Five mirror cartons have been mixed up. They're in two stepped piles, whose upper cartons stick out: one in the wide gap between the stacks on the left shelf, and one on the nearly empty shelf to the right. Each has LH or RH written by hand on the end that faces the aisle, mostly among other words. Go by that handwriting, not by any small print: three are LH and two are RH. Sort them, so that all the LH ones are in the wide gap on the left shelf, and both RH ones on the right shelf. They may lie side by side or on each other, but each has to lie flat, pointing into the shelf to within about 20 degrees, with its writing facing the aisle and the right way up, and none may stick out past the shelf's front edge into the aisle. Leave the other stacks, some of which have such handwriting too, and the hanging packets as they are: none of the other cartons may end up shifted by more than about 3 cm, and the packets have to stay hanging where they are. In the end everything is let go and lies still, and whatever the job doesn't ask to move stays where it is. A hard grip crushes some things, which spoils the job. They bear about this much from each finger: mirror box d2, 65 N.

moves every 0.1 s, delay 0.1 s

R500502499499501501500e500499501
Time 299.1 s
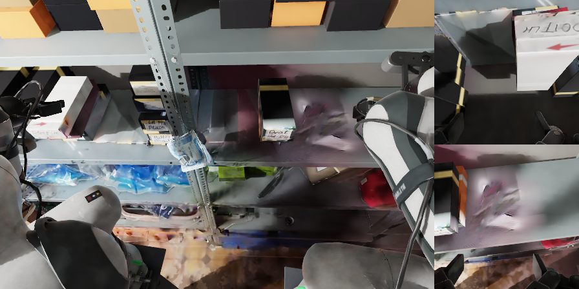C554 R589628355507587549599500484089e556582207 L370631386512556582401499515089e447574250

R499509498498504505500e500496503
R498519495495508510500e500492507
R497528493492512515500e499488512
R494534490490516519500e499484515
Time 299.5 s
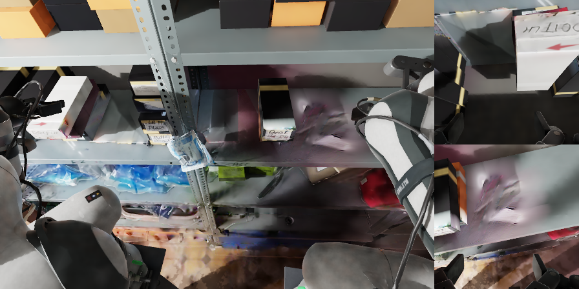C554 R588635353501590543595513472089e556579209 L370631386512556582401499515089e447574250

R491538488488520522500e500482518
R488541485485523525500e501481521
R484541482483526527500e502479524
R480539481481529529500e503479527
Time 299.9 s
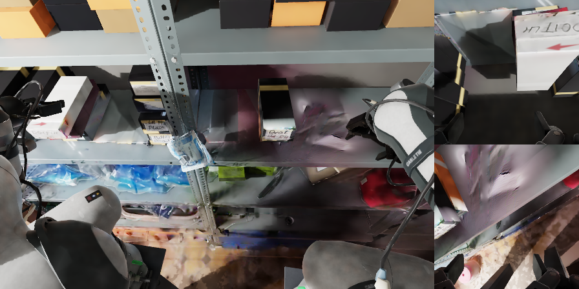C554 R583652346478594526570534437089e556571218 L370631386512556582401499515089e447574250

R476537479478532530500e503480528
R473532480476533532500e506479532
R472526482474534532500e508480535
R471519485473535532500e509482535
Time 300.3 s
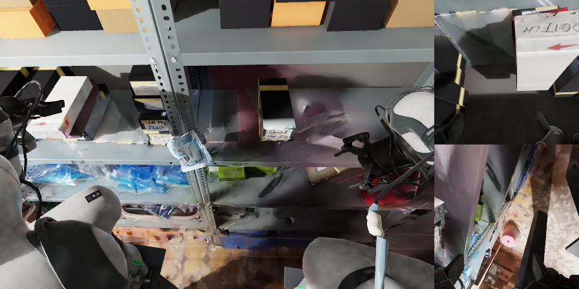C554 R572666337445582513512524404089e558563230 L370631386512556582401499515089e447574250

R471513489471535532500e511484535
R474507494470534533500e513486536
R479502499470533533500e516487538
R484498504471532533500e516490537
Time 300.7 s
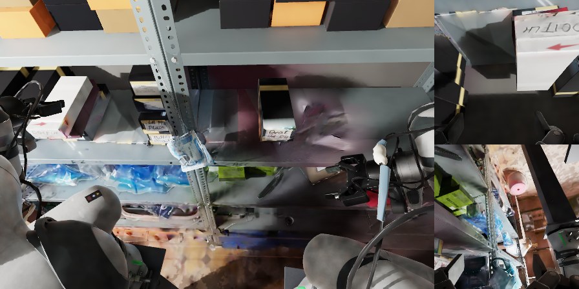C554 R561670334418554519461471413089e563557244 L370631386512556582401499515089e447574250

R489495508472530532500e516493533
R496493511473528532500e517495533
R503493514475526531500e518497532
R508494514477524529500e517498529
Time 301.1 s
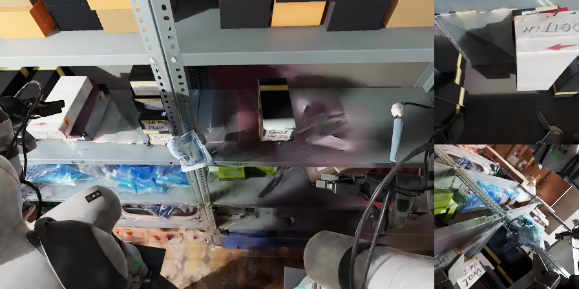C554 R559667338412524540458421455089e570555258 L370631386512556582401499515089e447574250

R511496514480521527500e516500525
R513496514483519525500e515501522
R516498512485517522500e514502520
R515499509488514519500e511502515
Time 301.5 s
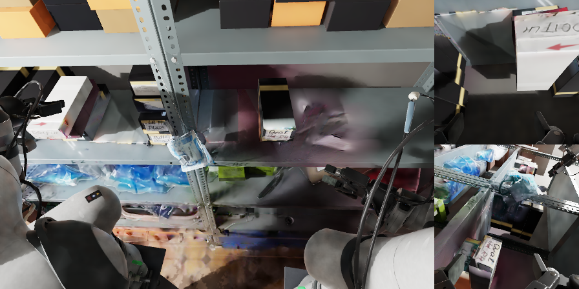C554 R564666344421506561484402489089e576555268 L370631386512556582401499515089e447574250

R514498507491511515500e509502511
R510500505494508511500e507502509
R505500504497504506500e504501506
R501500501e502501502
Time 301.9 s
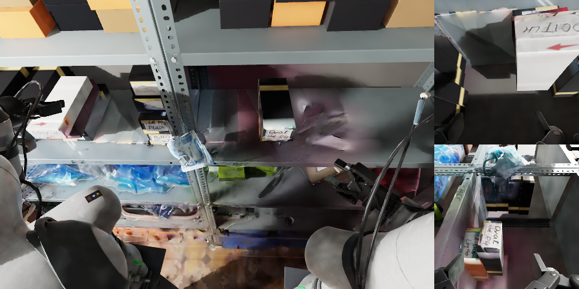C554 R569666346429500570500400500089e580555272 L370631386512556582401499515089e447574250

hold
hold
hold
hold
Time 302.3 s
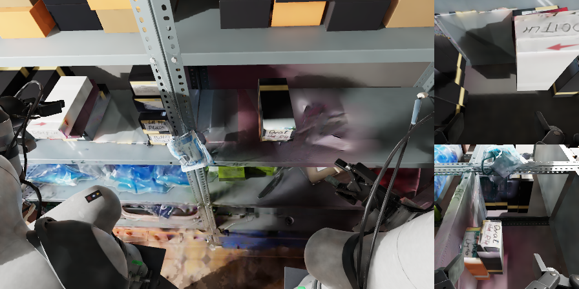C554 R569666346429500570500400500089e580556274 L370631386512556582401499515089e446574250

R498504515 L492501493501501495500
R496509529 L485503486502501490500
R493512529 L484503485502502490500
R492511527 L486503487501502491500
R494507528 L486503487501502489500
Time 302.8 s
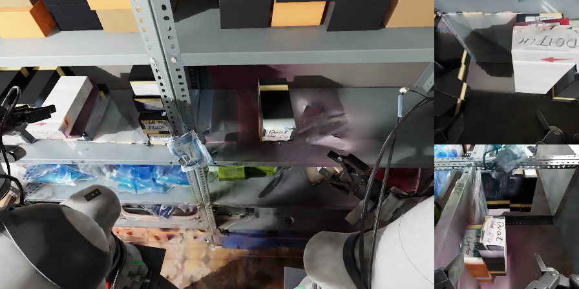C554 R567670356428500570500400500089e582558284 L364632380520552583402513516089e442570253

R490509534 L482505484501502487500
R491510525 L488502490501502492500
R492509523 L490502491501501493500
R492506526 L489504489500501490500
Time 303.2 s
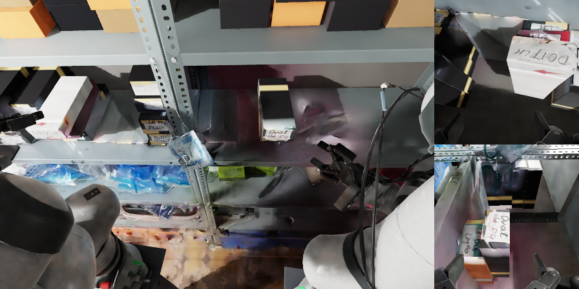C554 R563673367429500570500400500089e581560294 L359633376528547584405526517089e434564258

R486509533500501500500 L484507485500502487500e474483521
R489510524 L488503491500503491500e479486519
R487507519 L488504491500503489500
R482504520 L486507487499502484500
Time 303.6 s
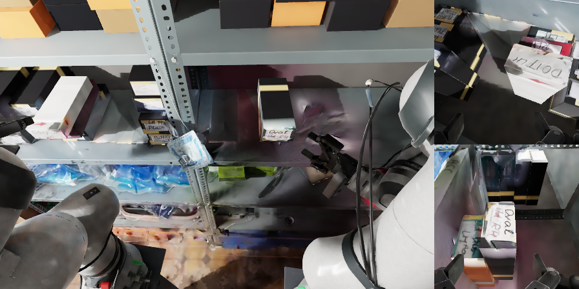C554 R559675378429500571501400500089e580562300 L354635371538541583411542519089e425559265

R482505516 L487507489499502489500
R483505516 L489506494498503489500
R487501518 L492506495497502483500
R478500523 L488512492497503480500
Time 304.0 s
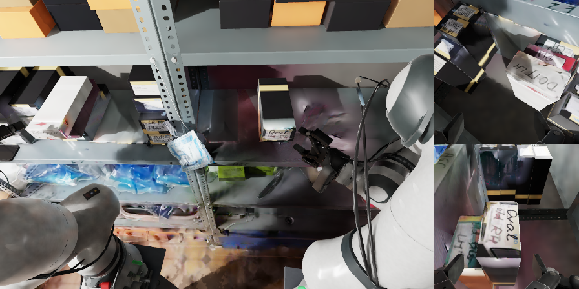C554 R551676385429499571501400500089e577563303 L349639367548534581424561520089e413556273

R475503524 L490513497496504481500
R489502513 L495510502496503481500
R499502503 L495513500496503481500
R503501498 L495516501495503481500
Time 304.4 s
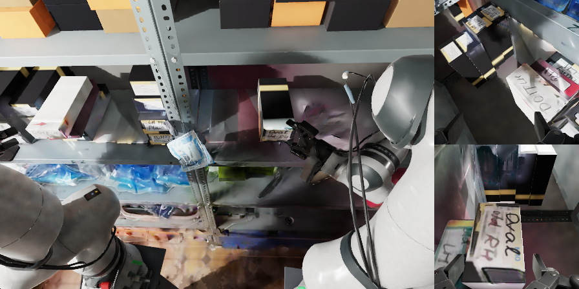C554 R545676391429500571500400500089e574564305 L347645366560523577445582518089e396556288

L495516503494503481500
L496516503494503482500
L497517502494504482500
L496518503493504482500
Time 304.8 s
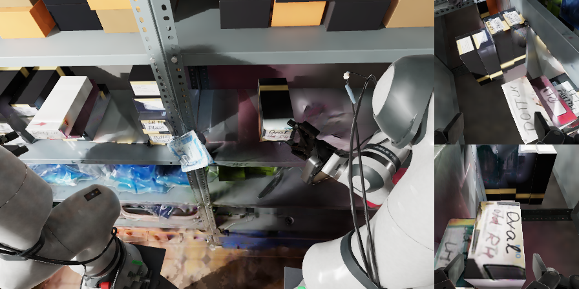C554 R545676391429500571500400500089e574564305 L346652366568513572471595511089e380561302

L496518504493505482500
L497518507493505482500
L496518510493505482500
L498511520496503490500
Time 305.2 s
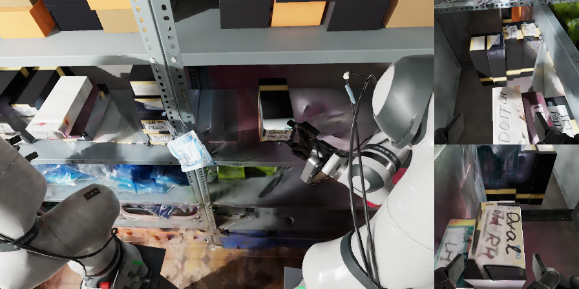C554 R545676391429500571500400500089e574564305 L345661369575501566498600501089e369569314

L499502525
L501496524
L501499517
L500502513
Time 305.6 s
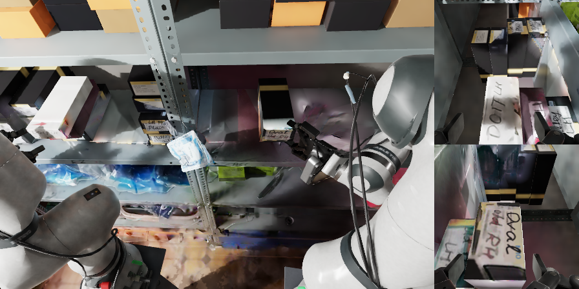C554 R545676391429500571500400500089e574564305 L345661378576500565500600500089e367572318

L500501512
L500500511
L500500509
L500500508
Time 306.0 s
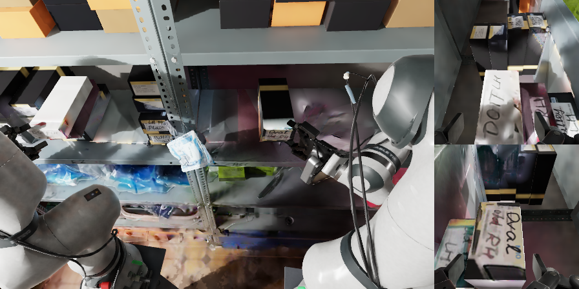C554 R545676391429500571500400500089e574564305 L345661382576500565500600500089e367573320

L500500508
L500501508
L500501506
L500501503
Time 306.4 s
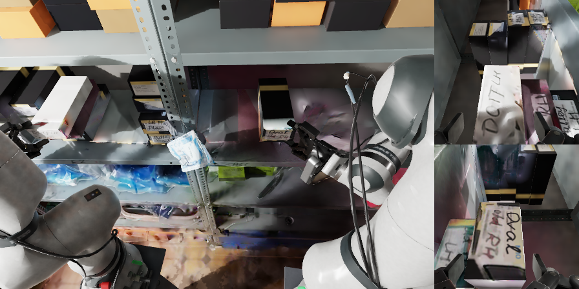C554 R545676391429500571500400500089e574564305 L345661385576500565500600500089e367573320

hold
hold
hold
R500500500500501500460 L498501503500500500460
R500500500500501500460 L497501504500500500460
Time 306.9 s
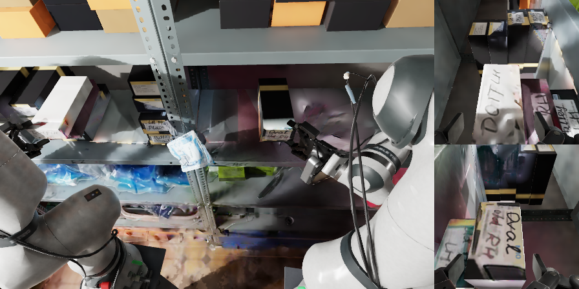C554 R545676391429500571500400500087e574564305 L345661385576500565500600500086e367573321

R500499501500500500460 L497501503500500500460
R500499501500500500460 L499500501500500500460
R500500501500500500460 L500499500500500500460
R500500500500500500460 L500499500500500500460
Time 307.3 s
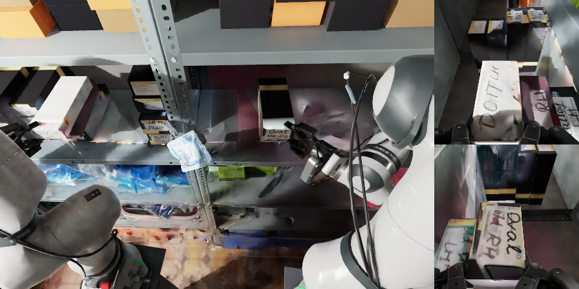C554 R545676391429500571500400500062e574563305 L345662386576500565500600500052e366574321

R500500500500500500460 L500499500500500500460
R500500500500500500460 L500499500500500500460
R500489499 L500488498500500500460
R500478498 L501477497
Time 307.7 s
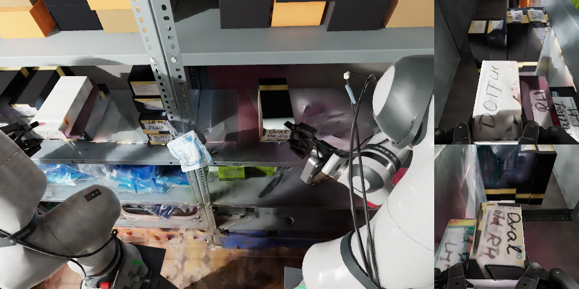C554 R545676391429500571500400500062e574563303 L344661386576500565500600500052e368572320

R514479492 L516478492
R528491487 L531490489
R537500485 L539500490
R522498491 L524498494
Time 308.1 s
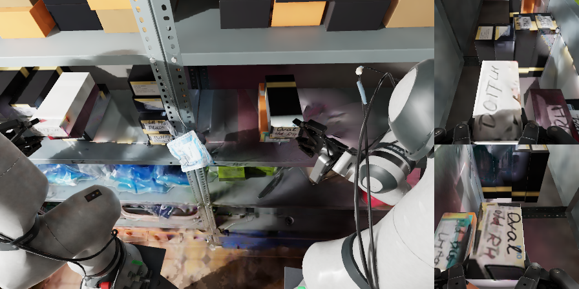C554 R555671387430501572500400501062e575560296 L354656383576500565500600500052e374567315

R519497493 L522496493
R525499491500500500490 L528499491
R537499487 L538501490
R525498490 L525499493
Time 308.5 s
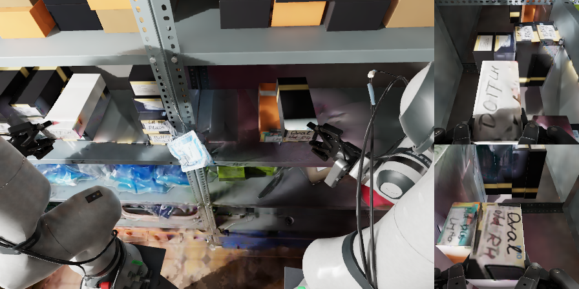C554 R566670383431501572500400501062e579561297 L366655380576500565500600500052e379562310

R520501492 L521504493
R525504491 L525511492
R537504487 L534516491
R526501490 L522509494
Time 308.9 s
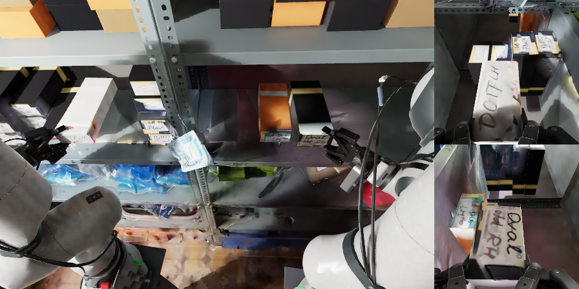C554 R577672379431501572500400501062e584563298 L377660376576500565500600500052e383560307

R519504492 L515513495
R522507492 L516522495
R535509487 L523531493
R525505490 L515520496501499500490
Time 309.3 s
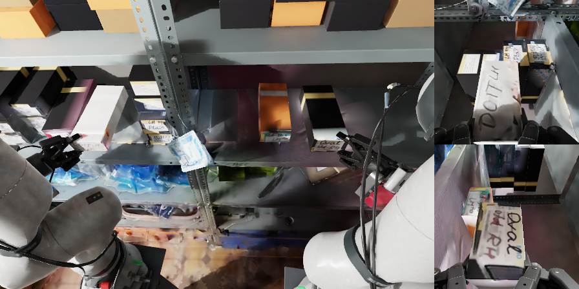C554 R588675375431501572500400501062e589566302 L384668374576501565500600499052e382561310

R520506492 L510518497
R522509492 L512523495500499500490
R534512487 L517532494500499499490
R524507489 L512522497
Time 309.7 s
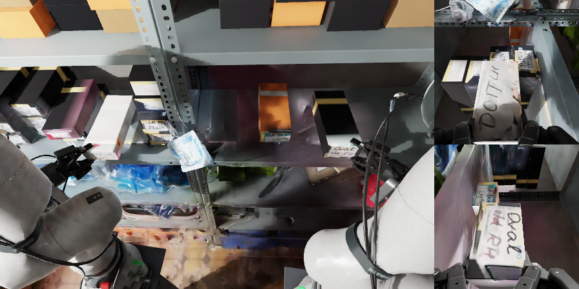C554 R598679371431501572500400501062e595571306 L390679372575501566500600499052e377565316

R520506491 L508516498
R521507492 L508516497501499500490
R529510489 L510520496
R524508489 L509517498
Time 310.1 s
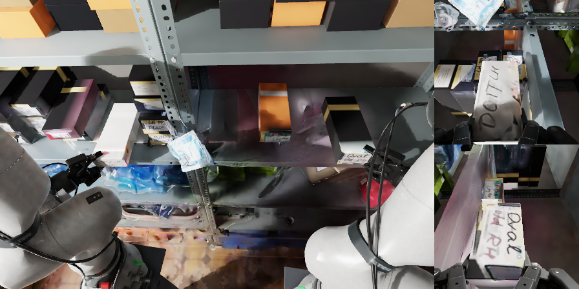C554 R608683367431501572500400501062e602576309 L394687370574501567500600499052e373570322

R516505493 L503506500
R512503496
R512503496 L499498500
R510503495
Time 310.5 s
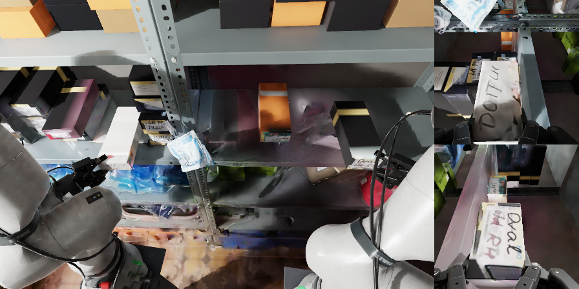C554 R614685365430501572500400501062e606581310 L394689370574501567500600499052e371573325

R507502496
R506501497
R506501497
R506501496
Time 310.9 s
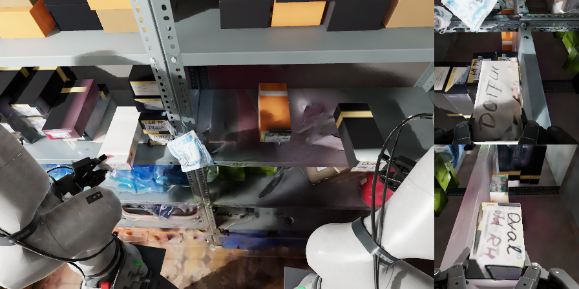C554 R617687364430501572500400501062e609583311 L394688370574500567500600500052e371573325

R506501496
R504500498
R501499499
hold
